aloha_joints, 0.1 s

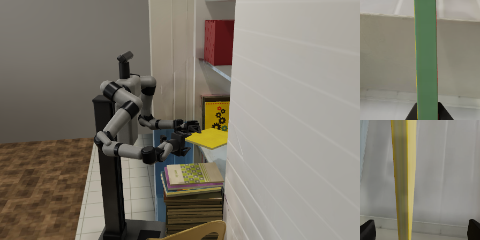R joints 27 58 45 -103 -21 -73 -14, 392 -332 255, 63 77 -12, 4 12 99, 65. L joints 12 14 -33 -122 -79 -22 -14, 431 -138 217, 57 -82 4, -6 -9 -99, 11. Camera 523 -1743 883, -12 93 -34, 99 12 0
[0.211, 0.239, -0.574, -2.123, -1.370, -0.382, -0.251, 0.12, 0.466, 1.005, 0.785, -1.806, -0.368, -1.269, -0.247, 0.73]

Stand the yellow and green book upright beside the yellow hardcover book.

[0.208, 0.233, -0.573, -2.135, -1.372, -0.386, -0.240, 0.00, 0.466, 1.005, 0.785, -1.806, -0.368, -1.269, -0.247, 0.75]
